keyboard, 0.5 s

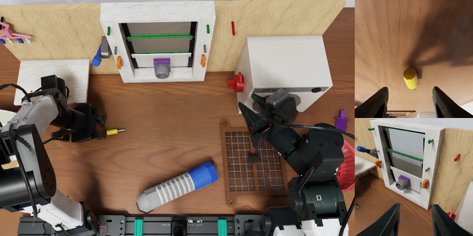R 159 612 251, -54 20 82, 83 0 55, 32. L -230 874 270, 46 88 5, -10 0 99, 45. Camera 914, 0 94 33, 100 0 0

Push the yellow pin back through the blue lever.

L> d12 f28 w1 q2
